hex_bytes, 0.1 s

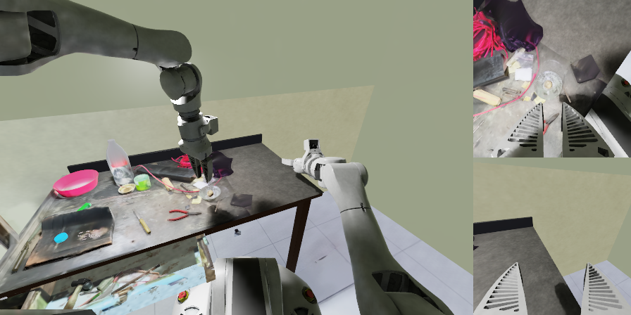R 270 433 753, 2 42 91, 100 -1 -2, 119. L -123 386 566, 3 98 19, 83 8 -55, 35. Base. Camera 527, -1 48 88, 100 1 0

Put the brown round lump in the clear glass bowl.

done
